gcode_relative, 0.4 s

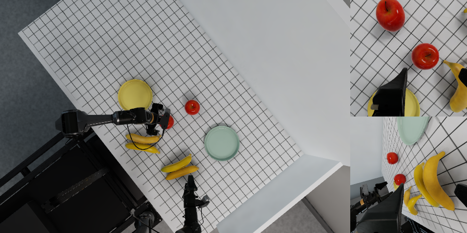R 293 -267 111, 53 66 -53, -40 -35 -84, 98. L 362 58 121, 22 -26 -94, -76 -65 0, 99. Camera 403 -13 1368, 2 3 -100, 79 -62 0

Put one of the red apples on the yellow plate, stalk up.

T1 G91 G1 X0.0 Y0.0 Z0.0 A0.0 B0.0 C0.0 S99.7
T2 G91 G1 X9.4 Y-11.6 Z-36.2 A0.0 B0.0 C0.0 S99.8
